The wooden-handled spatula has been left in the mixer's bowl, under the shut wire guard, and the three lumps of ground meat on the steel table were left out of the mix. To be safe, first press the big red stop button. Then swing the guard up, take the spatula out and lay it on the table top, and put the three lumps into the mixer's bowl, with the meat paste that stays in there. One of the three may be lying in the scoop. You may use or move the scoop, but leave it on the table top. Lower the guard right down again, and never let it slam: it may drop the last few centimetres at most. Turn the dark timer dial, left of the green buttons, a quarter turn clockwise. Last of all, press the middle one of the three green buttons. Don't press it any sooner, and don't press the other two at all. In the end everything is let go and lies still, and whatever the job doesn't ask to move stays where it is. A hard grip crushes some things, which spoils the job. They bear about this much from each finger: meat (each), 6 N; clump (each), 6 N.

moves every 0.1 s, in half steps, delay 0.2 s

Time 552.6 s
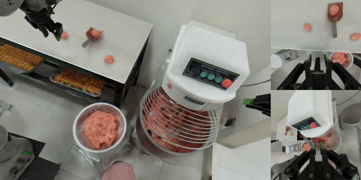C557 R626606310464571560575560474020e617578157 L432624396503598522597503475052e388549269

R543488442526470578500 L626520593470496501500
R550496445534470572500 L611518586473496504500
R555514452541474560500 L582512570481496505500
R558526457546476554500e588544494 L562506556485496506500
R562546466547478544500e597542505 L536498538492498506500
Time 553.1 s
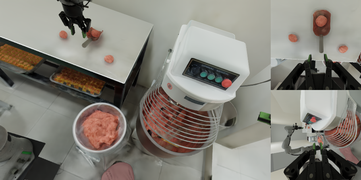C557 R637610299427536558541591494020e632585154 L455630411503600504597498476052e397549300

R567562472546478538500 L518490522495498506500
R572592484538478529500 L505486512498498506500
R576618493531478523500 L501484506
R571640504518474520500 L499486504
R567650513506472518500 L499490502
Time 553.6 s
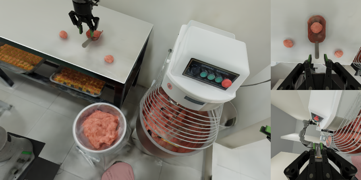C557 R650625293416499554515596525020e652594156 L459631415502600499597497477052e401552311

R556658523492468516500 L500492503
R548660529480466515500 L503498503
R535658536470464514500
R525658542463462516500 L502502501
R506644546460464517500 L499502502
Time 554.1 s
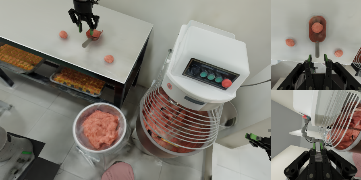C557 R660657296409492540500598520020e679604174 L459629415500600500597500477052e401552311

R493632549459466518500
R475598547466474516500
R463572539473480514500
R460538527483486512500
R463516516491492508500
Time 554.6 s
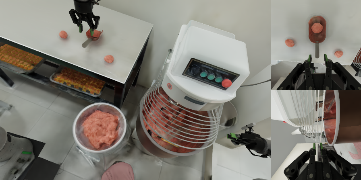C557 R656682305403493524491599494020e694613196 L459630416500600499597500477052e401553312

R480504509495498506500
R492500506
R496500505
R496498505
R496498505
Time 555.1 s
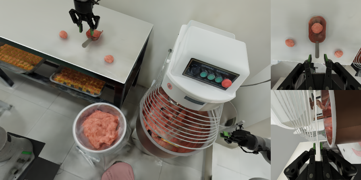C557 R652684306402491520489599489020e696617201 L459630416500600499597500477052e401553312

R496498505
R496496505
R496494505
R497494503
R497496500
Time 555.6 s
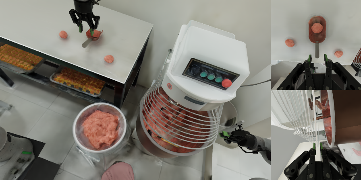C557 R652685307403490521488599488020e696619200 L459630416500600499597500477052e401553312

hold
hold
hold
hold
hold
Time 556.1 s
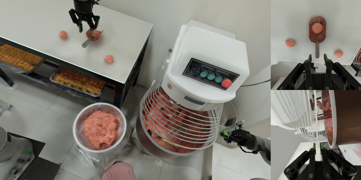C557 R652684307403489521487599489020e696620199 L459630416500600499597500478052e401553311

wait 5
R480502502 L500522497500504500500
R457500506 L498542496500506500500
R441498509 L498564496501510498500
R434496511 L500578500504510498500
R440494510 L500578503504508498500
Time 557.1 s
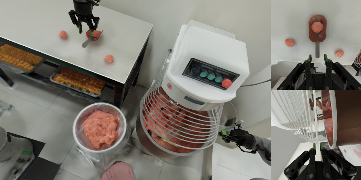C557 R648684308403490521487599489020e696620199 L459633415499600498597500476052e401553311

R447492508 L502572504504506498500
R468494505 L502560507
R483496502 L502550510
R497498500 L504536511
L504524514
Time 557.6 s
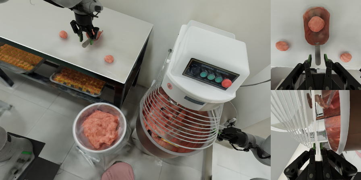C557 R638683310403490520488599488020e696620199 L458644413499600499596500473052e401553311

L506516515
L507512516
L507512516
L507512516
L505510512
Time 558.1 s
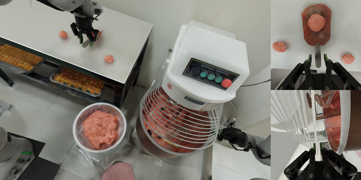C557 R638684310403491520488599488020e696619199 L458646413500600499596500473052e401553312

R499496502 L504508508
R499496502 L503504505
R499496502
R500496503
hold
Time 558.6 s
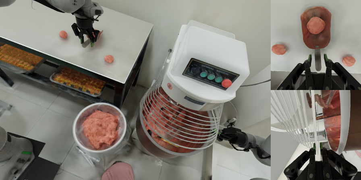C557 R638684309403491520488599489020e696619199 L459648415500600500596500472052e402553313

hold
hold
hold
hold
hold
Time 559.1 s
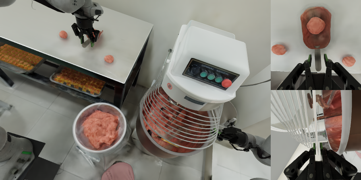C557 R639683310403490521488599489020e696619199 L459648415500600500596500472052e402553313

hold
hold
hold
R500502500498500499480 L500502497499500502460
R500502500498500499480 L500502497499500502460
R498502499498500499481 L500500497499500502460
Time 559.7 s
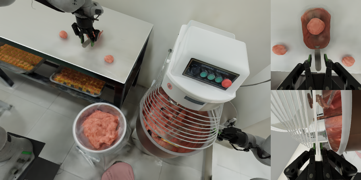C557 R639683310403490521488599489019e696619199 L459647415500600501596500472051e402553313

R498502499498498499491 L500500497499500502466
R498502499498498499491 L500502497497500500477
R498502499500498500491 L500500497497500500477
L500502497497500500477
hold
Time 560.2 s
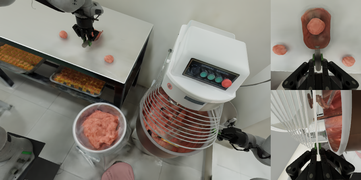C557 R639683310403490521488599489009e696619199 L459647415500600501596500472024e402553313

hold
hold
hold
R498490493496498499491
R495480488492498501491
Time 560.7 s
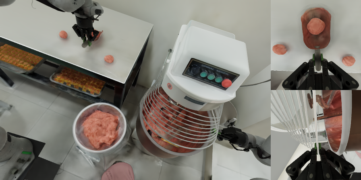C557 R639683310403490521488599489009e696618199 L459647415500600500596500472024e402553313

R489458475483498504491 L503484500
R485434464477500509491 L503464500
R481398451467500515491 L504440498501498498490
R477366440462498521491 L508418499503496497490
R477340437457500524490 L528416482504482498490
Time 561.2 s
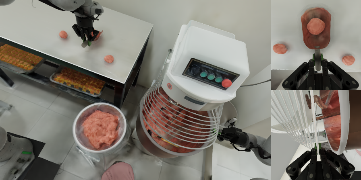C557 R638681309403493522489598481010e694612197 L458645414499600498596501472024e402553313

R477324440456500526490 L547422461504468498490
R481320451456500528490 L572444438504452498490
R485318459457500527490 L588462422503442497490
R490320471459502528490 L594476414503438497490
R492318481460502529490e415418440 L591482412503436497490
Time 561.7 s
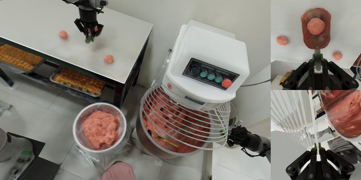C557 R635660301404492525481588456010e685595189 L467636409498600499600502490024e403553311

R496318492461504532490e416432444 L587484411504434495490
R500318500462506534491 L584484411504432495490
R504318511462506536491 L581484411504432495490
R508318519462508536490 L581484411504432495490
R511318530462508536490 L582486412504434495490
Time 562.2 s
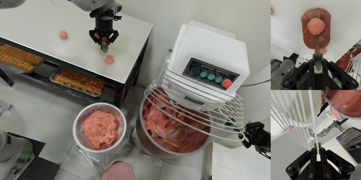C557 R635636299405490529472571435010e670579183 L486635394498600499595503530024e407552308

R514318540462510534490 L583486415504434495490
R518322551462510534490 L584486417504434495490
R521324559463510532490 L586486421504432495490
R525330570462510531490 L591488424504432495490
R527334577463510529490 L595488428504434495490
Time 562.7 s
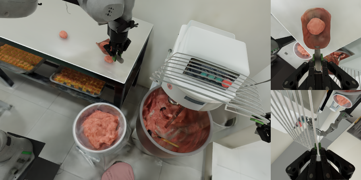C557 R636612304408485537461548421010e658571180 L503635377498600498575503566024e411553305

R533340586462510528490 L593496437505438497490
R535346593461512525490 L590504444505442497490
R538354601461512522490 L566528467505456497490
R540362608459512521490 L547546484505470497490
R542370615458512520490 L526554503505482497490
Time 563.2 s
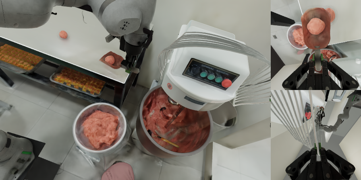C557 R641589315412482544453521415010e653566181 L518636362498600498546503589024e415554305

R545376622456510518490 L512556510505490497490
R548384630456510516490 L505544509505494497490
R550390637456510516490 L501532508508494496490
R552402641456510516490 L499512507508494496490
R552412644457512514490 L496500507508496496490
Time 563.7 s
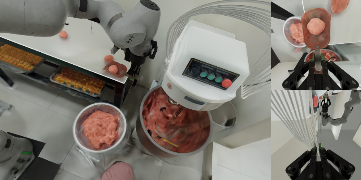C557 R647572331415485551449493414011e652561190 L522647362498600496541504591024e419556308

R549428636460510511490 L496498505508496496490
R545442625465510508490 L496498505508496496490
R537458606471510504490 L496498505508496496490
R530470587477508502490 L496498505508496496490
R522482562486508499490 L493498502505496497490
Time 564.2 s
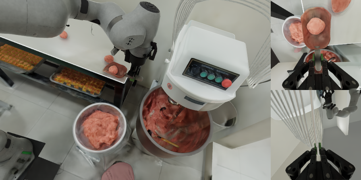C557 R653561349418489556449470420010e652555205 L522647362499600497540503592024e419556308

R514488543490506497490 L493498499
R510494532494506495490 L491498498
R508496525495504496490 L491498498
R507496524495504496490 L493498499
R507496524495504496490 L496496502
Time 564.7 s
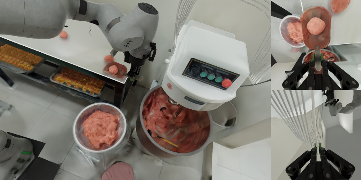C557 R655559354419491557449465422010e651554211 L522648362500600500539500592024e418556307

R507496524495504496490 L500496503
R507496524495504496490 L503496503
R507496524495504496490 L504496501
R507496524495504496490 L504496498
R507496524497504495490 L504496498
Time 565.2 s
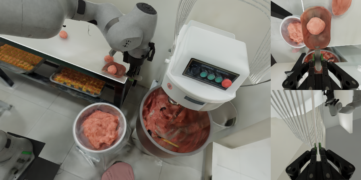C557 R655559354419491557449465422010e651554211 L521648362500600500538500592024e417555306

R507496524497504495490 L504496498
R507496524497504495490 L504496498
R507496524497504495490 L504496501
R507496524497504495490 L504496501
R507496524497504495490 L503498500
R507496524497504495490
R507496524497504495490
R507496524497504495490
R507496524497504495514 L501500498499502502521
R507496524497504495509 L500500500499502502521
R507496524497504495509 L500502500499500502521
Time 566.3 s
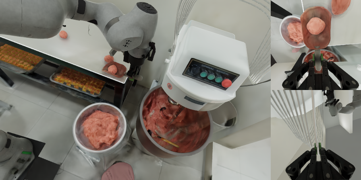C557 R655559354419491557449465422010e651554212 L521647362500600500538500592024e417555306

R506492518 L500502500499500502512
R515480507 L498506499
R524472499503506500500 L498506499
R528470497503506500500 L500506500
R528470497503506500500 L503506500
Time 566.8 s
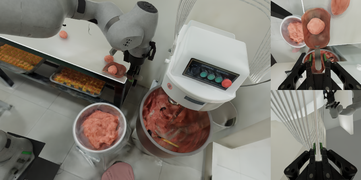C557 R653562357418495557449464422019e650553214 L521646362500600500538500592044e418555306

R528470497503506500500 L503506500
R528470497503506500500 L503504500
R528470497503506500500
R538476482504506501500
R548486464506504499500
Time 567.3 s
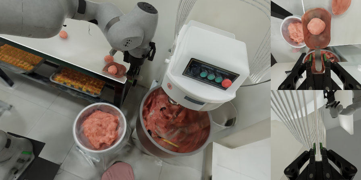C557 R653561357418495558448464423019e650553214 L521647362499600500538501592044e418555307

R557496446506502499500 L502482501
R564508428 L502464501
R559538409503496500500 L499438502
R548562394502490501500 L496418502
R503596386497482503500 L481400510500504500500
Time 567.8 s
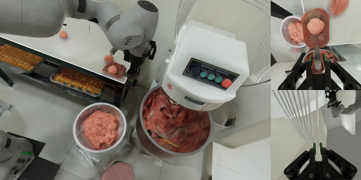C557 R664561352421496562443465425019e650553212 L521644363500600500538500592044e417555306

R463624384496476505500 L468388520500508500500
R428644392495472506500 L432400551500516500500
R409650397495470506500 L405418577498520499500
R397650402493470505500 L379450600497524497500
R393646404493470505500 L367474608497526497500
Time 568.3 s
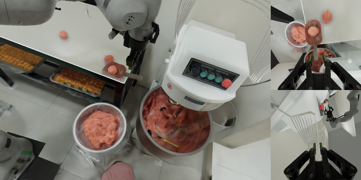C557 R664586338417503556448458426019e650554207 L516627370498600501544499590044e415554306

R389640406493470502500 L364492608497528497500
R386638409493472502500 L364504603497528497500
R382636413493472499500 L368514594497528497500
R381640418490474497500 L372518589497528497500
R379644424489474491500 L390522577498524496500
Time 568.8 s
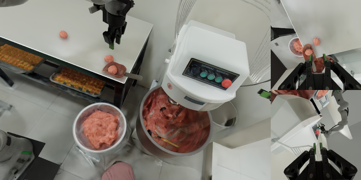C557 R648615325411510544457450424019e650554206 L491624395498600501559501580044e409553308

R375646428489474488500 L407526569499522494500
R368644433490472484500 L437530549499516494500
R363644437490470481500 L459536534499512494500
R359644441492468475500 L483528514499506494500
R359644441493466471500 L496520505501504496500
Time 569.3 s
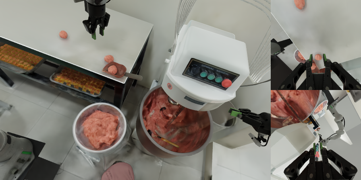C557 R629643316408522532461446426019e647552211 L472628410497600500569502572044e406553311

R358644443498462462500 L501510498502502494500
R360644444502460457500 L503504497502502494500
R364644451510456446500 L503504497
R371642456517452439500 L501504496
R383632466525452435500 L499504494
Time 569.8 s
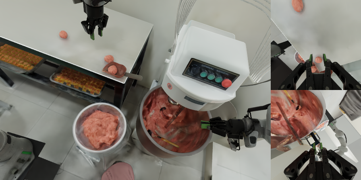C557 R607671310414550514460454421019e641550223 L472630411498600500570502571044e405554312

R398626470529450433500 L495500493
R418620477529448433500e392492574 L494496492
R438618480529446430500e359500583 L494494495
R460624488527446429500 L497494495
R478630495525444425500
